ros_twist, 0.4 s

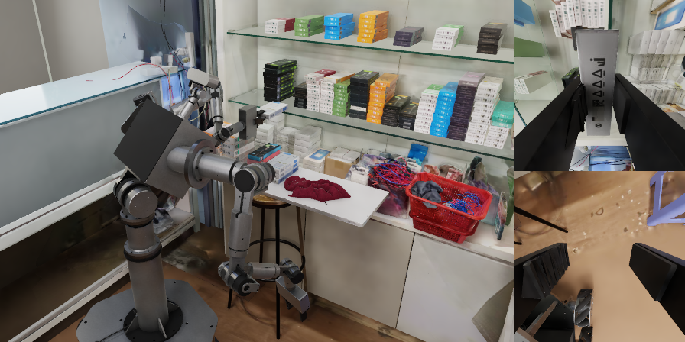R 491 -394 -365, 26 3 -97, 2 -100 -2, 72. L 748 185 275, 94 34 0, 0 0 -100, 24. Base. Camera -417 -1339 928, 53 72 -44, 80 -60 0

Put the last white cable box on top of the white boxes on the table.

right_twist: {linear: {x: 0.000, y: 0.000, z: 0.000}, angular: {x: 0.00, y: 0.00, z: 0.00}}
right_gripper: {position: 0.072}
left_twist: {linear: {x: -0.039, y: -0.026, z: 0.001}, angular: {x: 0.00, y: 0.00, z: -0.01}}
left_gripper: {position: 0.019}
cmd_vel: {linear: {x: 0.000, y: 0.000}, angular: {z: 0.000}}
